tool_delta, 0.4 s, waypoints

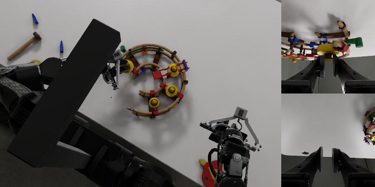R 266 992 115, 26 81 52, -90 1 44, 19. L -52 1106 338, 73 63 26, -35 2 94, 16. Camera 1193, 0 98 21, 100 0 0

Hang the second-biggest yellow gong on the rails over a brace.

R499501500499500499499 L498501501499500498484
